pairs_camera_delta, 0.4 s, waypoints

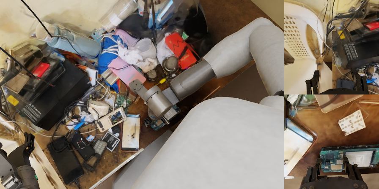R 47 98 931, 1 30 95, 78 -60 19, 48. L -372 146 694, -53 -38 76, 75 -62 21, 72. Camera 940, 0 -31 -95

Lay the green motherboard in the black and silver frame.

R: position x=+2 y=+1 z=+5 rotation rx=+0.0 ry=-0.1 rz=+0.0 grip=-7
